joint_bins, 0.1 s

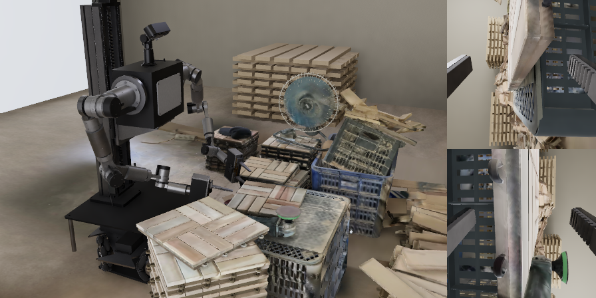R joints 93 -108 -143 -51 -110 44 26, 346 27 27, 96 24 -16, 16 -1 99, 72. L joints -68 -48 143 -90 -35 -43 104, 359 272 28, 77 -63 -12, -15 0 -99, 72. Camera 943 -1676 918, -32 88 -34, 94 34 0

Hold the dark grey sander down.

128 128 128 128 128 128 128 200 128 129 128 128 128 128 128 199
